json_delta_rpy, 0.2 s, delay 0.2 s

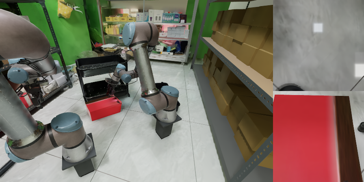R 494 2 183, 9 46 -88, 99 3 12, 42. L 360 476 321, 0 -1 -100, -100 0 0, 87. Camera -499 191 835, 76 -38 -53, -44 -90 0

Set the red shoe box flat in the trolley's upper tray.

{"right": {"position": {"x": -1.3, "y": -31.5, "z": -5.4}, "rotation": {"roll": 0.3, "pitch": -1.4, "yaw": 1.5}}, "left": {"grip": 1.00}}
